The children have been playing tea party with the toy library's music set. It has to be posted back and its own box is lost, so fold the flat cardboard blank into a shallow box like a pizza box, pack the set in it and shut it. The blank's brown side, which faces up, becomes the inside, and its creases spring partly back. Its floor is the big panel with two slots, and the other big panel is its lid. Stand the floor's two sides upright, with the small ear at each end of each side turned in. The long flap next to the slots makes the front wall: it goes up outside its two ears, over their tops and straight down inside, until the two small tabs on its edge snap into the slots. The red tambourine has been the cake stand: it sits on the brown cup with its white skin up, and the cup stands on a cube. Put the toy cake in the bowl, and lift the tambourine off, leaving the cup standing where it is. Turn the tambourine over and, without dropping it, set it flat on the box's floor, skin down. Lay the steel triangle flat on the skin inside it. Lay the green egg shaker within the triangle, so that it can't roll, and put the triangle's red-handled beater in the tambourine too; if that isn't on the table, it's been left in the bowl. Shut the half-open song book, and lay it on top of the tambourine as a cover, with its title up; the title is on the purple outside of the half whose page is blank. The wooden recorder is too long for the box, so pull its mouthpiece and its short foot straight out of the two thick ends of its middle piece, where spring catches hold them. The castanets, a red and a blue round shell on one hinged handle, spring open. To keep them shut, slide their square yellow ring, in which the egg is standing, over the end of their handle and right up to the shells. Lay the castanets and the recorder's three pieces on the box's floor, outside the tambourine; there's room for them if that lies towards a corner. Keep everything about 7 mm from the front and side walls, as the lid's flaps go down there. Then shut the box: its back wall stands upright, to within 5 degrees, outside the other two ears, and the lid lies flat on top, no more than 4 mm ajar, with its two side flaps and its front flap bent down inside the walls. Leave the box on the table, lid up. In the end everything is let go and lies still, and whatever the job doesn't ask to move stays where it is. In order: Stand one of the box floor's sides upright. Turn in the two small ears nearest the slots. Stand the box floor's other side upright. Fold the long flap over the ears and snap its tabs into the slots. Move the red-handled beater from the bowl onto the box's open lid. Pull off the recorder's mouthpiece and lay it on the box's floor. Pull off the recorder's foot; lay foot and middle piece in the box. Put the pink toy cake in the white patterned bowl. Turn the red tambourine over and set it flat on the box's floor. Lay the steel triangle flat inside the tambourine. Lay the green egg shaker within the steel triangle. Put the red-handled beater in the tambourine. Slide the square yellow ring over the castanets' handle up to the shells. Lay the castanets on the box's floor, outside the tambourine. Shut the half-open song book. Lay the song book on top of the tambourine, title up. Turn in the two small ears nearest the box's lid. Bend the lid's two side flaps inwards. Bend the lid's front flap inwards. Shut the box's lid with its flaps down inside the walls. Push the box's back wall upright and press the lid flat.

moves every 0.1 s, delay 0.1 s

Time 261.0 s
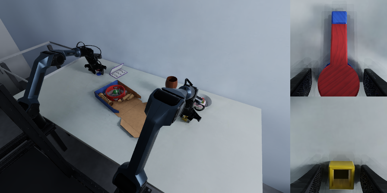C543 R558662380514598513566500425045 L410662498505594533599501483061

hold
hold
R500500500500499500468 L500500500500500500465
R500500500500499500468 L500500500500500500465
R500500500500500500481 L500500500500500500478
R500500500500500500488 L500500500500500500488
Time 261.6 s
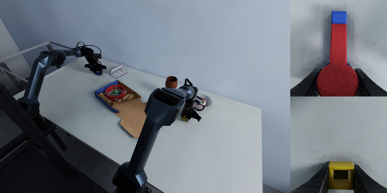C543 R558662380515598513566500425026 L410662498505594533599501483039

R500500500500500500488 L500500500500500500488
R500500500500500500488 L500500500500500500488
R500493500 L500497500
R500487500 L500494499
R493474502501501502490 L502481498
R487461504503501503490 L504470496500501501490
R474461508505502507490 L509463491501505501490
R464467511507503510490 L514461486503508501490
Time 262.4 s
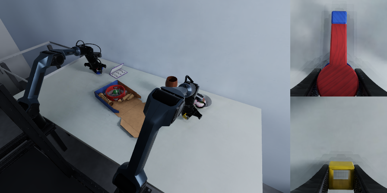C543 R557656380514598514565502424026 L410658498505594533599501483039

R458475513507504511490 L518464483503510502490
R454478513508504513490 L522470479504512502490
R452481511507504514490 L523476476504514503490
R451481510507504514490 L523478475504515504490
R462485507505503511490 L518483482504511503490
